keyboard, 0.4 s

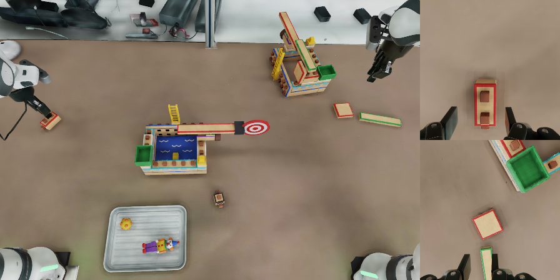R 556 683 597, 0 100 -1, 31 0 95, 28. L -631 831 541, 1 100 0, 84 -1 -54, 58. Camera 904, 0 89 45, 100 -1 0

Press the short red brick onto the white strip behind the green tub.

L> d1 f22 s1 x1
